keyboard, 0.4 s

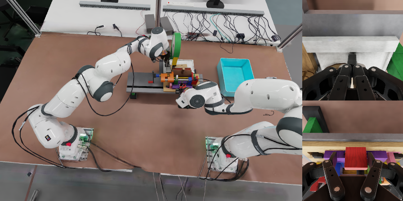R 237 944 507, 2 79 62, -100 1 3, 64. L 143 967 733, 30 95 2, 2 -3 100, 1. Camera 1113, 1 91 41, 100 -1 0

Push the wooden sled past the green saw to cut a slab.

R> a9 f1 x1 L> a5 x1
